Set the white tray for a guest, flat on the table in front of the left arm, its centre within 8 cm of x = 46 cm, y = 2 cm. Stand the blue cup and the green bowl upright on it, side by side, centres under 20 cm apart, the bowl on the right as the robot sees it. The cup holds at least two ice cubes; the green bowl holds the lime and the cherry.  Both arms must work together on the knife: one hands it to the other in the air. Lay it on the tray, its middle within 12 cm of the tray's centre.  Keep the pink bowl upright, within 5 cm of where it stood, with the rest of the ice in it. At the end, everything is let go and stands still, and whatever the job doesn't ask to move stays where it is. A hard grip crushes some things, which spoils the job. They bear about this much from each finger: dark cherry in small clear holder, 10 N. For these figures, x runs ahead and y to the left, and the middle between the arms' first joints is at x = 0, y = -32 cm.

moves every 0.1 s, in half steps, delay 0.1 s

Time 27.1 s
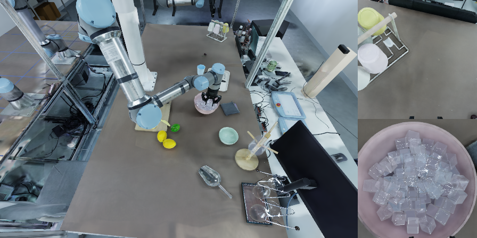C555 R557717439500600500597500475043 L589677712519598495513493401030

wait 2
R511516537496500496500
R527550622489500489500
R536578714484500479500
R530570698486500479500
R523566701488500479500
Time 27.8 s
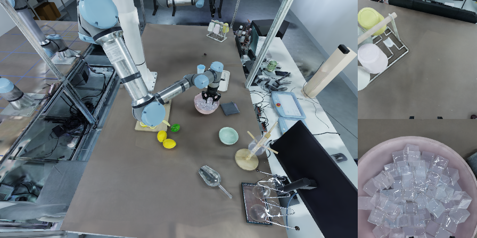C555 R559722450504600496597496475043 L589677712519598495513493401030

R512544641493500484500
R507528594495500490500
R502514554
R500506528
